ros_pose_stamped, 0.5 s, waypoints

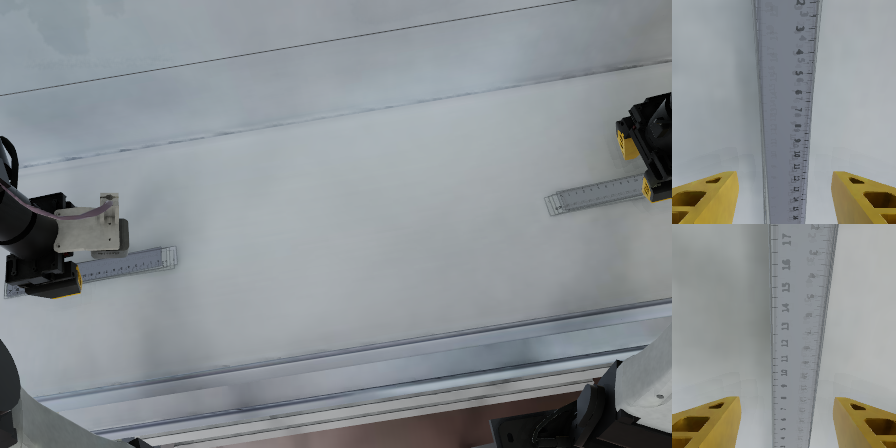R 301 -385 46, -2 0 -100, -100 -8 2, 46. L 303 347 49, -1 0 -100, -100 -4 1, 46. Camera 9 -3 717, 39 2 -92, -14 -99 -8
right_pose: {position: {x: 0.3014, y: -0.3845, z: 0.0460}, orientation: {x: 0.735, y: -0.678, z: -0.006, w: 0.006}}
right_gripper: {position: 0.0463}
left_pose: {position: {x: 0.3028, y: 0.3473, z: 0.0495}, orientation: {x: 0.722, y: -0.692, z: -0.002, w: 0.004}}
left_gripper: {position: 0.0464}

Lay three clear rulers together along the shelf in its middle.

right_pose: {position: {x: 0.3014, y: -0.3859, z: 0.0416}, orientation: {x: 0.729, y: -0.685, z: -0.007, w: 0.000}}
right_gripper: {position: 0.0458}
left_pose: {position: {x: 0.3029, y: 0.3457, z: 0.0446}, orientation: {x: 0.716, y: -0.698, z: -0.005, w: 0.008}}
left_gripper: {position: 0.0460}
